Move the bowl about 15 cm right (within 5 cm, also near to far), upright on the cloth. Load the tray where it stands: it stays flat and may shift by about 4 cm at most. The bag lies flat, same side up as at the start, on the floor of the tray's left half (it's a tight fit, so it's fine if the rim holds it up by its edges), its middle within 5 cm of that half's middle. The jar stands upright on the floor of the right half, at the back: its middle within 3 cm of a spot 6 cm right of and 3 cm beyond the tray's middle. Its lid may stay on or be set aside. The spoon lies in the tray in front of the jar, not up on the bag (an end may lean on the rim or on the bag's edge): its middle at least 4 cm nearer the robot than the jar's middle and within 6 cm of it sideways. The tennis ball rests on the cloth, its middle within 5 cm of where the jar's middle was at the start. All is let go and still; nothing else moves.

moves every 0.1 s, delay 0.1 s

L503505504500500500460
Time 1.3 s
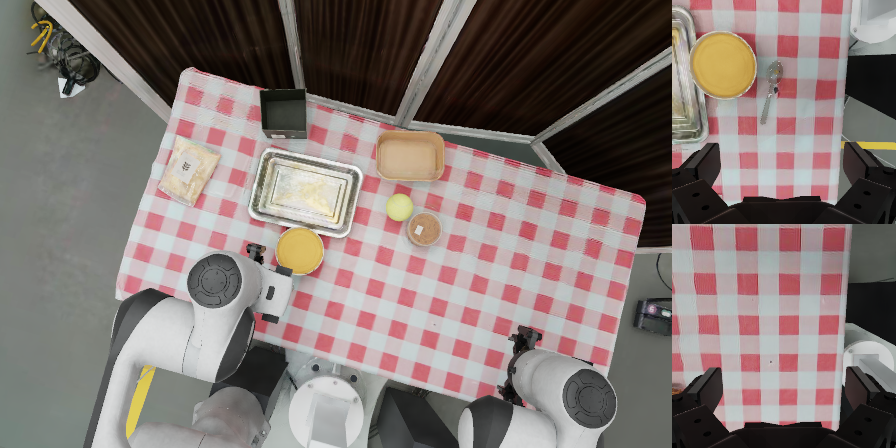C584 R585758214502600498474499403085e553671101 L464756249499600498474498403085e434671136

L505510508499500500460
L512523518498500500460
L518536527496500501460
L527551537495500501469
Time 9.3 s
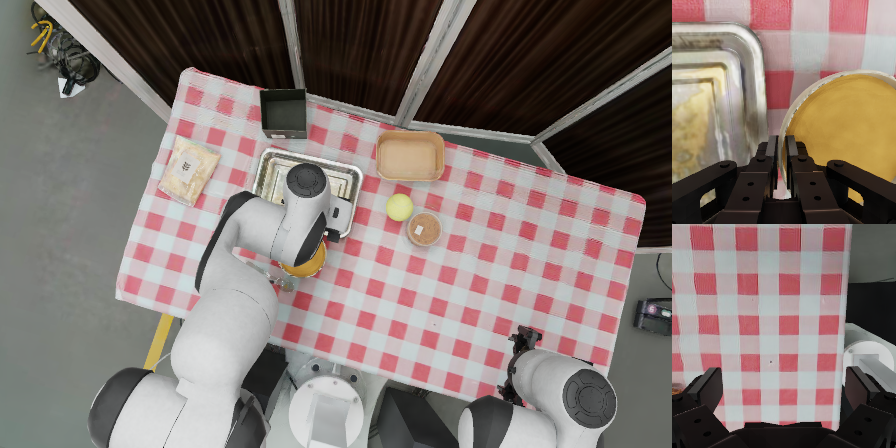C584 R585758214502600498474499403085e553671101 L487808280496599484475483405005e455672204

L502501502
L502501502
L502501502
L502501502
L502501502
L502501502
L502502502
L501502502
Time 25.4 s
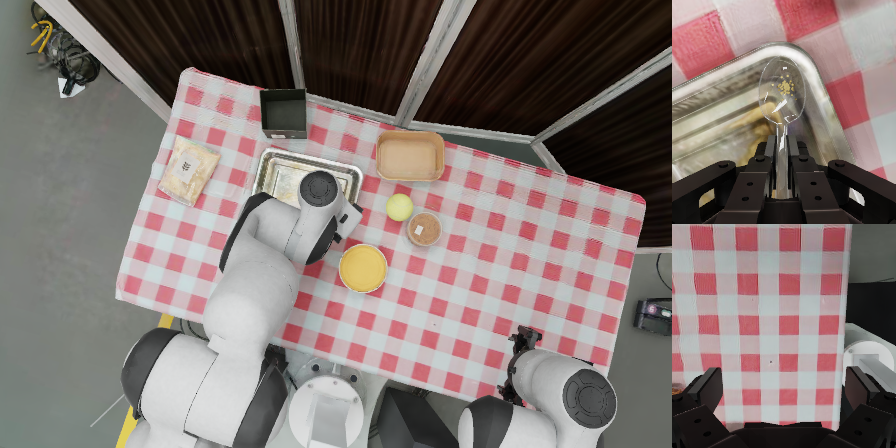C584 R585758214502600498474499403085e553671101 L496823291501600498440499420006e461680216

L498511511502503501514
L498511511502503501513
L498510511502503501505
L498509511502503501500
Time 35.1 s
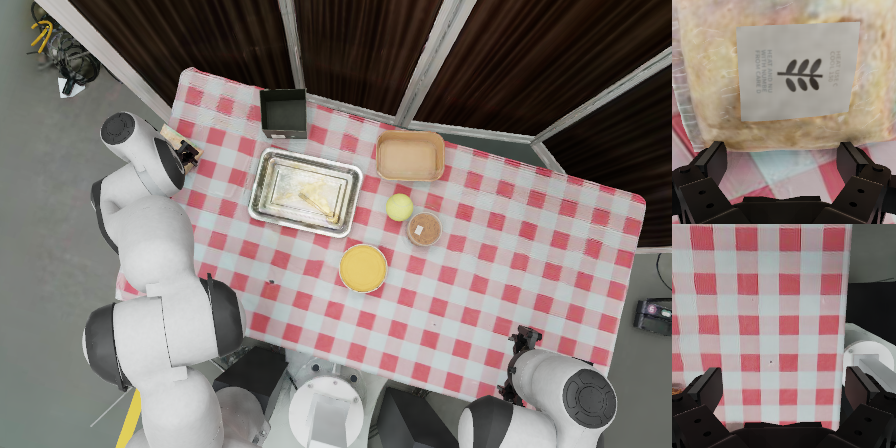C584 R585758214502600498474499403085e553671101 L407826315508599492567500575076e444693233

L507498502498502497500
L509498501498501497500
L510498500498501497500
L510498500498501498500
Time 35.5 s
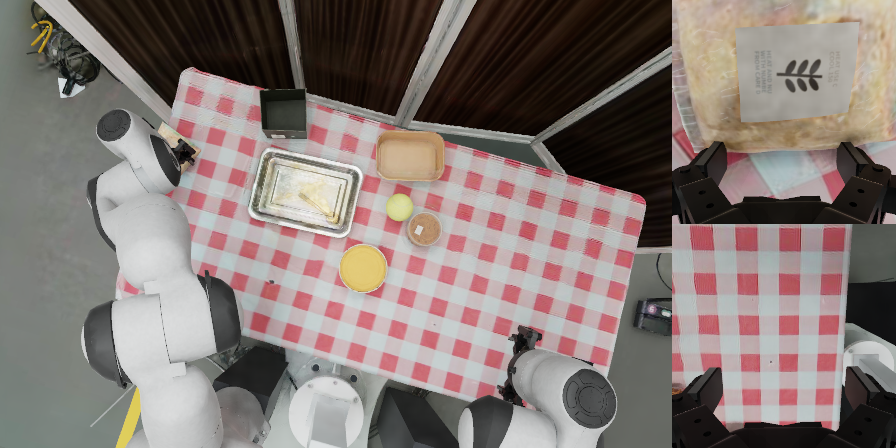C584 R585758214502600498474499403085e553671101 L406826316508599492568501574076e443694234

L510498500498501498500
L510498500498501498500
L510498500498500497500
L510498500498500497500
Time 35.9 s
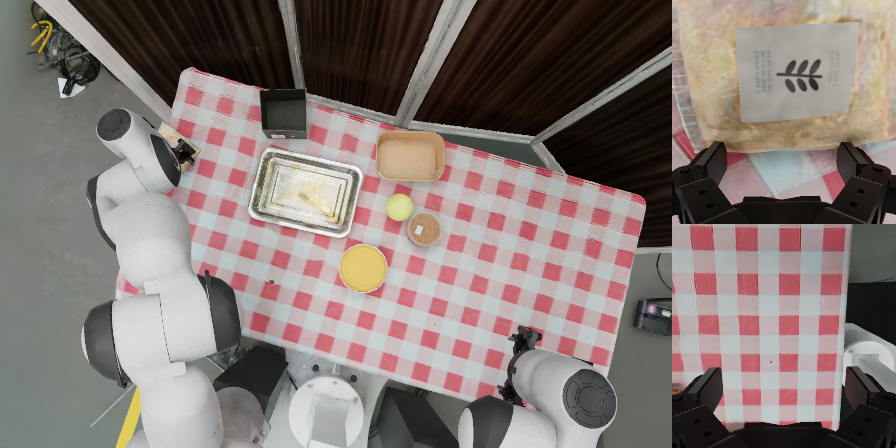C584 R585758214502600498474499403085e553671101 L406826316508599492568501573076e443694234

L510498500498500497500
L510498500499500497500
L510498500
L510498500
L510498500
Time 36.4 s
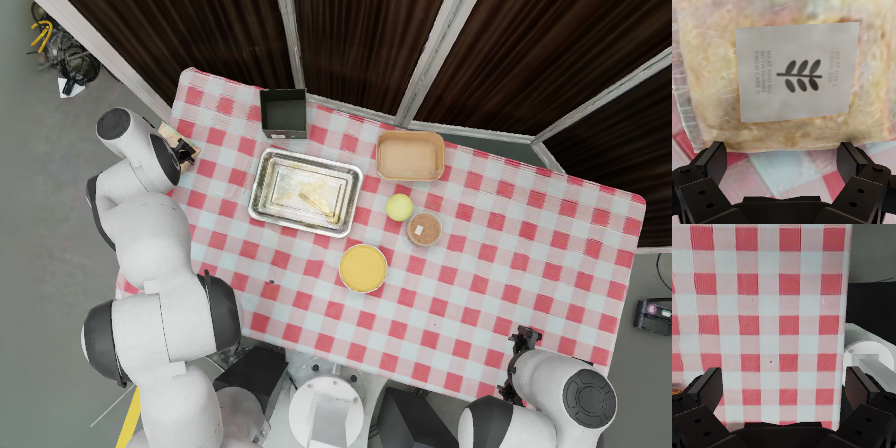C584 R585758214502600498474499403085e553671101 L406826316508599491568501573076e443694234

L512491498
L514485495
L512470496
L508455497
L493449498507501491482
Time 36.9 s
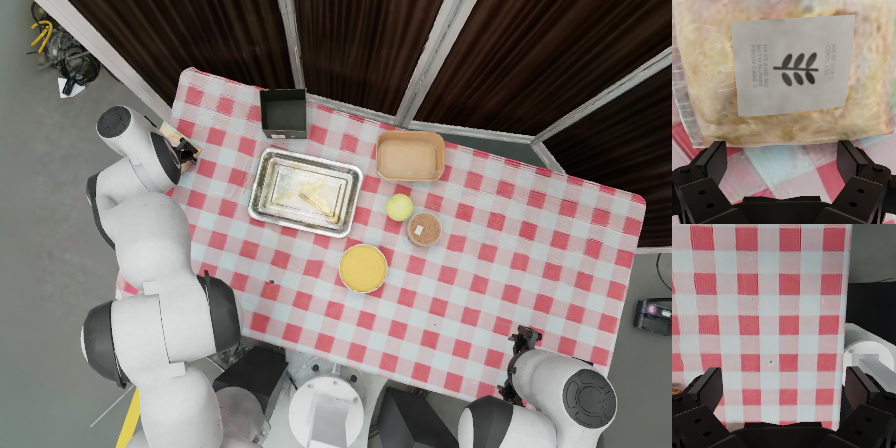C584 R585758214502600498474499403085e553671101 L408824316510599490569500573076e441693233

L478448497514501485482
L466460493520502477485
L461473488524503471495
L462482487527503468500
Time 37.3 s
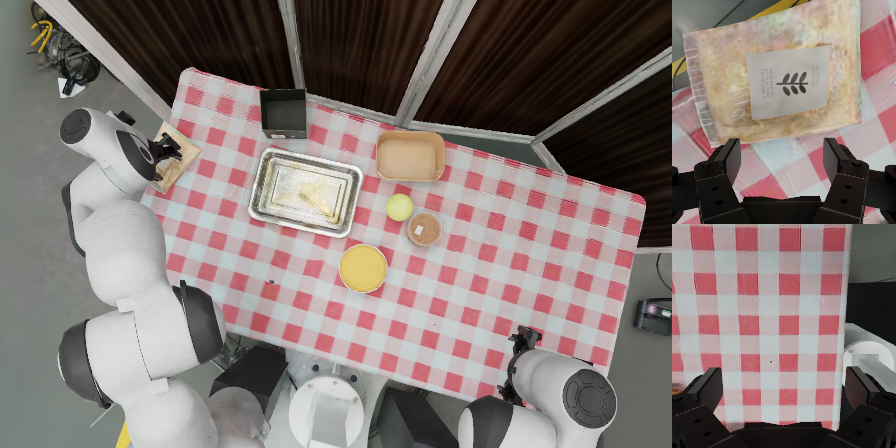C584 R585758214502600498474499403085e553671101 L399813317526596505569478569058e433689228

L466486489528504468500
L469487493529504469500
L470487498529504470500
L468489503529504470500
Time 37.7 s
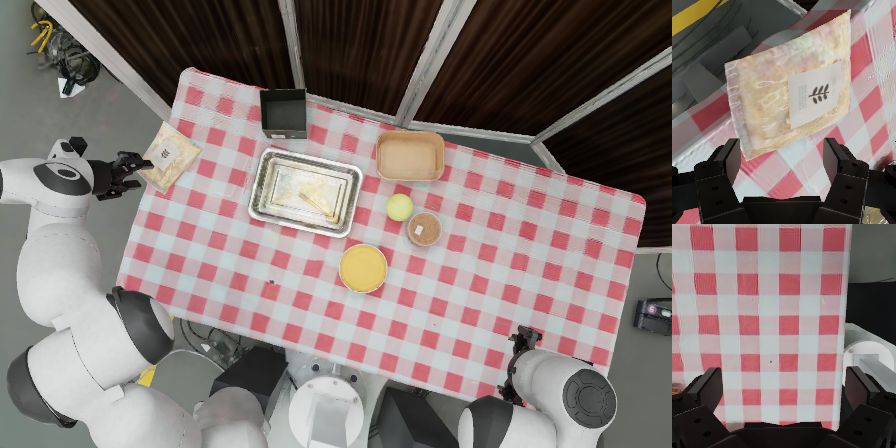C584 R585758214502600498474499403085e553671101 L387811312556578527558440555058e416691224

L466491507530504470500
L462492508530504470500
L460493509530504470500
L462500510527504472500
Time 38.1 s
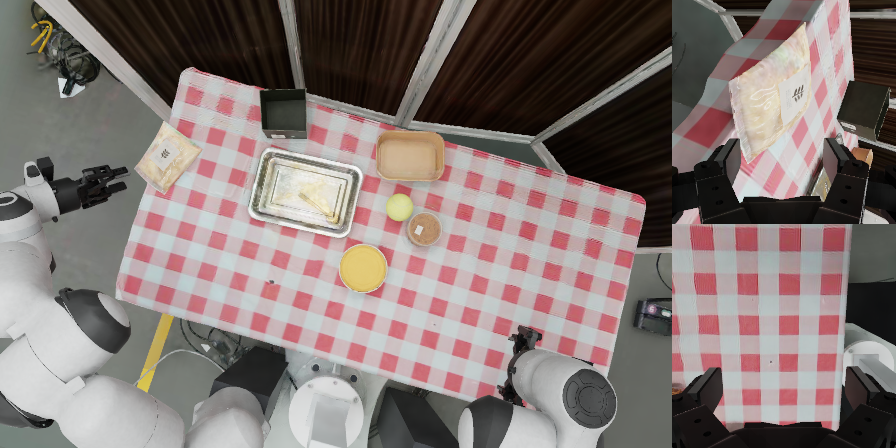C584 R585758214502600498474499403085e553671101 L377809310577548542537413532058e398703223

L466507511525504475500
L477516514519503482500
L486522515514503487500
L496524516509502493500
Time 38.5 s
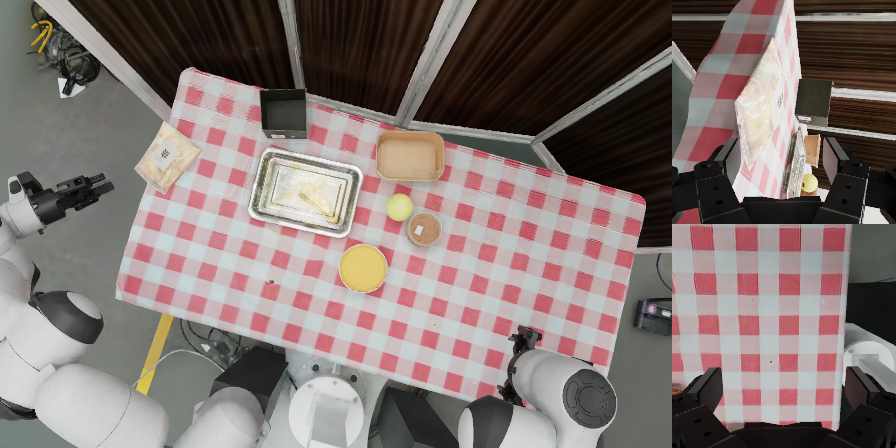C584 R585758214502600498474499403085e553671101 L368814309585521547517402513058e384722221

L501522516506502496500
L503518514504501498500
L503515512503501498500
L501507509
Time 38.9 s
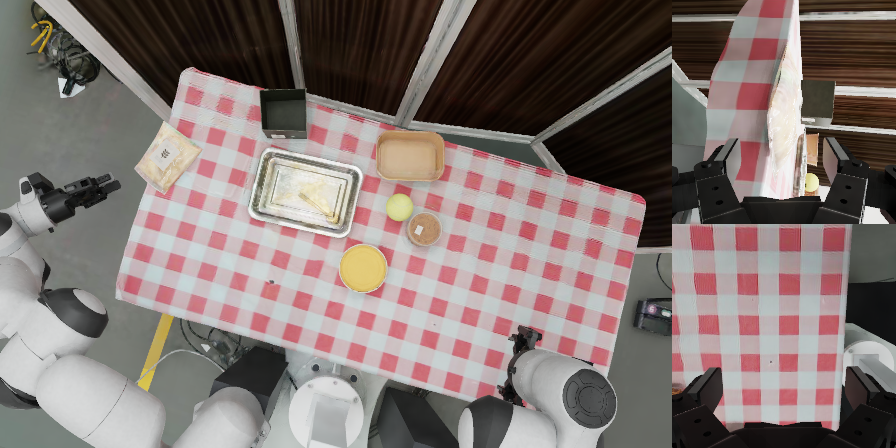C584 R585758214502600498474499403085e553671101 L369823312587517547515402509058e381733222

L500501507
L499495506
L499492506
L499492505
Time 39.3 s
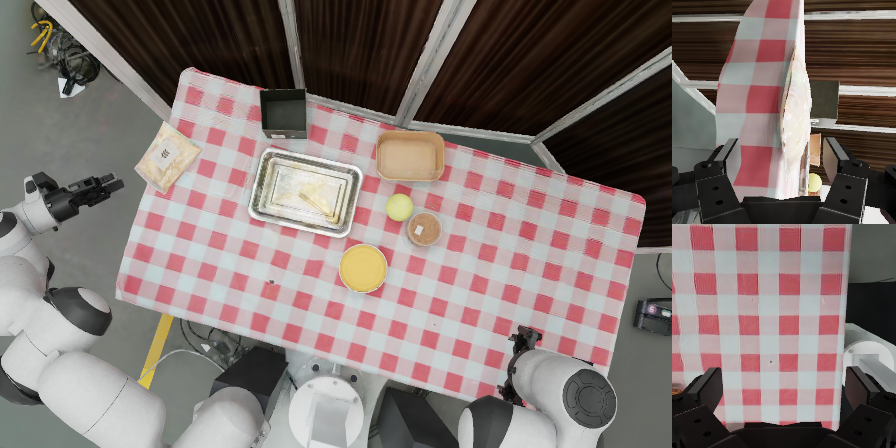C584 R585758214502600498474499403085e553671101 L369824313587516547514401508058e381737222

L500495503
L501498501
hold
hold
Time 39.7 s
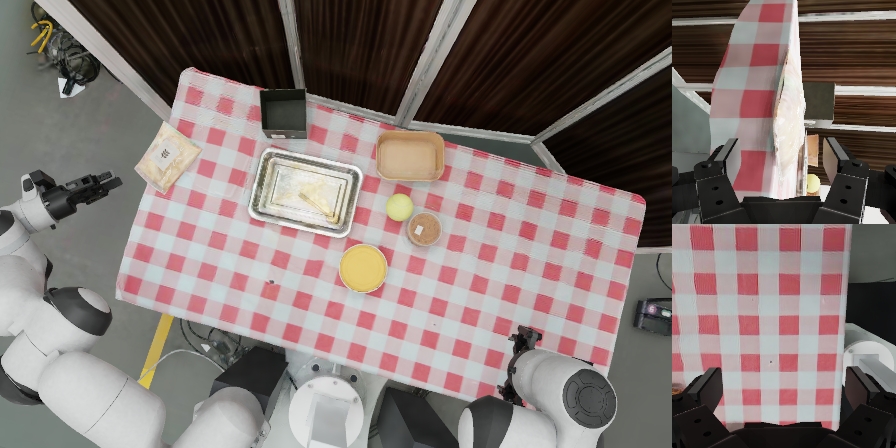C584 R585758214502600498474499403085e553671101 L368823313587516547514401507058e381737222

hold
hold
hold
hold
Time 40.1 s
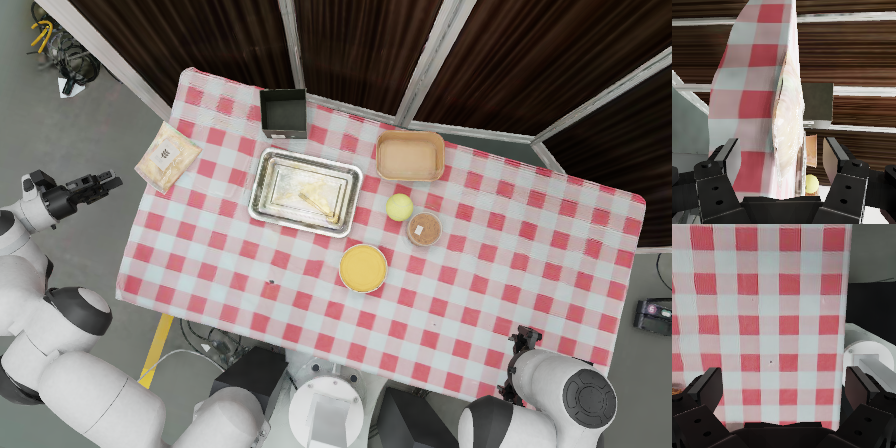C584 R585758214502600498474499403085e553671101 L369823314587515547513401506058e381737223

L507501503
L512502506
L519504509
L523505511
L524506513
L524506513
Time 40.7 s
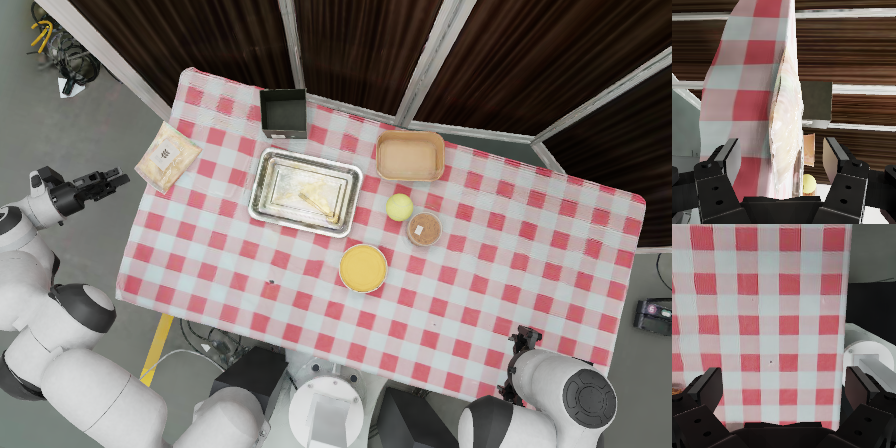C584 R585758214502600498474499403085e553671101 L375824316588513546512401507058e383737225

L520504511499498503500
L516502509500498503500
L512499507500498503500
L510498507501498503500
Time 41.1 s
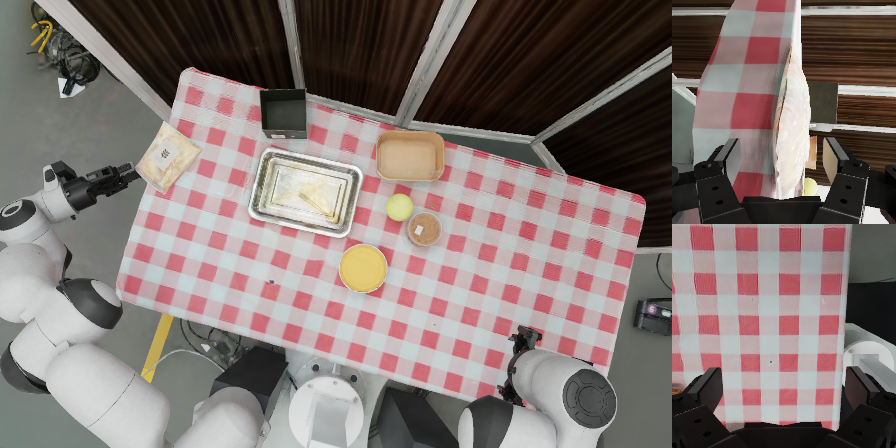C584 R585758214502600498474499403085e553671101 L380826319588514545511401508058e385737227

L507497505501498503500
L505498503501498503500
L503498502501498503460
L502498501501498503460
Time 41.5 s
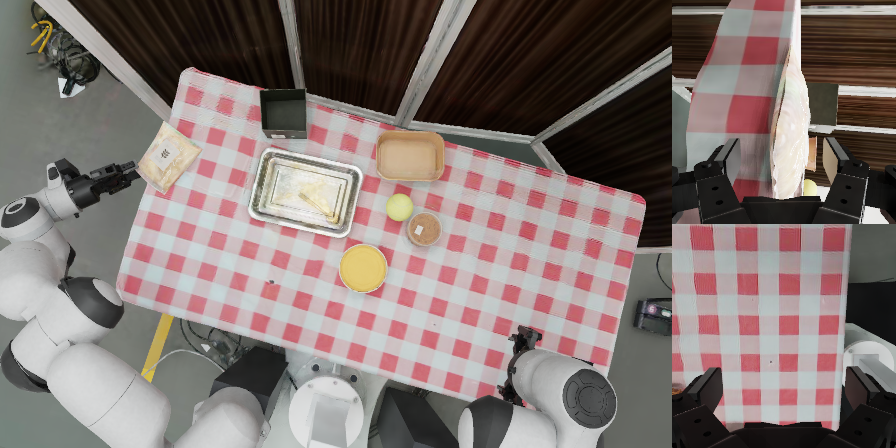C584 R585758214502600498474499403085e553671101 L381826320588514545511401508054e385736227

L502498501501498503460
L502498502501498503460
L501498502501498503464
L501498502501498503473
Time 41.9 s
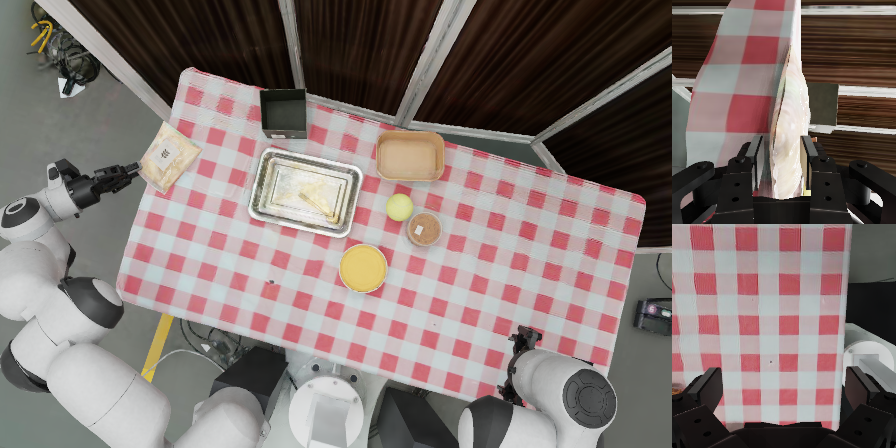C584 R585758214502600498474499403085e553671101 L381826320588514545511401508017e386736227

L501498502501498503482
L502498502501498503491
L502499501501498503494
L502499501501498503495
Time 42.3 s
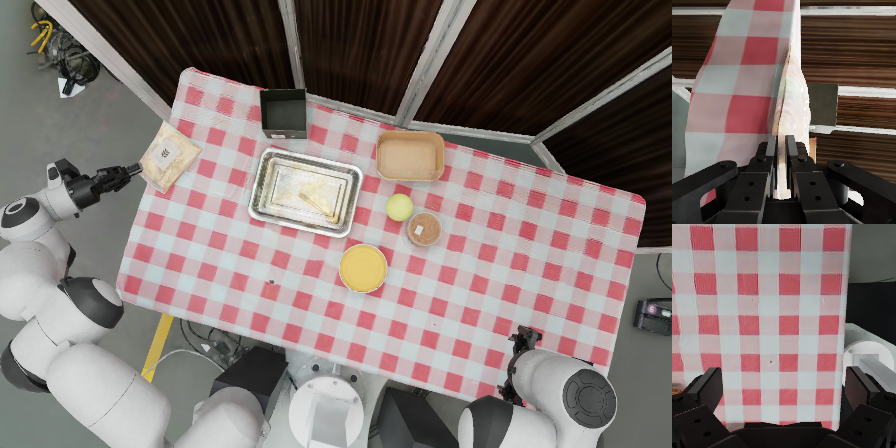C584 R585758214502600498474499403085e553671101 L382826320588514545511401509005e386736227

L502499501501498503495
L501499501501498503495
L501499502501498503495
L501499501501498503495
L501499501501499503495
L500491500
